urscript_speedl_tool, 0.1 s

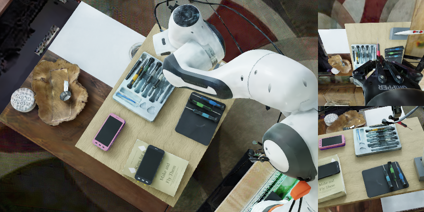R 76 1212 455, 2 100 1, 82 -1 -57, 11. Camera 1643, 0 97 24, 100 0 0

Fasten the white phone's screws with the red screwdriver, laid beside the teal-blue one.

speedl(in_tool([0.085, 0.113, -0.119, -0.04, -0.69, 0.01]), a=5)
rq_move(255)
